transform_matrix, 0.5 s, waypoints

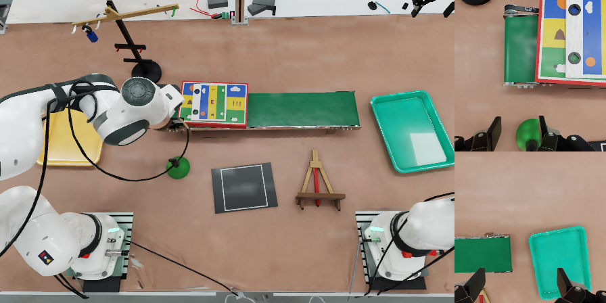R 587 -542 409, -4 0 -100, -4 -100 0, 88. L 342 263 195, 20 7 -98, -1 -100 -8, 49. Camera -39 29 1042, 32 3 -95, -1 -100 -3
right matrix: 0.998 -0.045 -0.042 0.587 -0.045 -0.999 0.003 -0.542 -0.042 -0.001 -0.999 0.409; gripper: 0.088
left matrix: 0.980 -0.006 0.201 0.342 -0.021 -0.997 0.075 0.263 0.200 -0.078 -0.977 0.195; gripper: 0.049

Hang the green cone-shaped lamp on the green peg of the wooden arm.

left matrix: 0.974 -0.022 0.225 0.247 -0.021 -1.000 -0.007 0.257 0.225 0.003 -0.974 0.157
